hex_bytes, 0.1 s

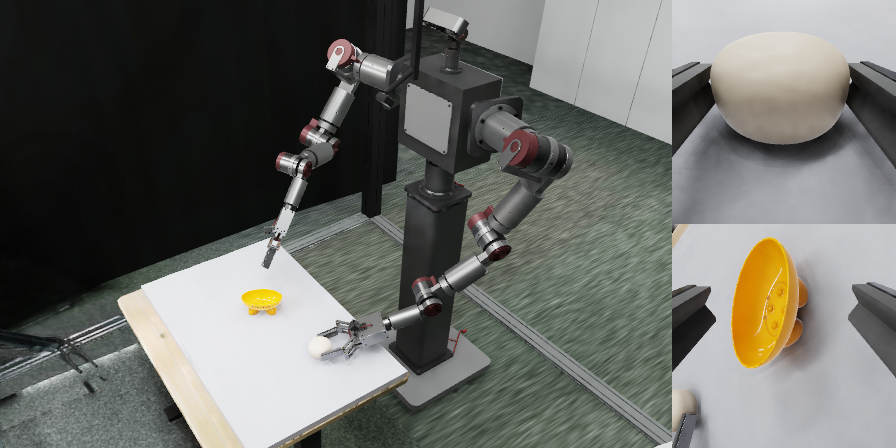R -230 1233 1555, -37 70 -61, -17 59 79, 73. L -45 1324 1292, -94 30 -16, -17 1 99, 68. Camera 1346, 0 56 83, 100 0 0

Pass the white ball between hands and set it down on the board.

7B782285E7F57F97E4833800800800800800800000
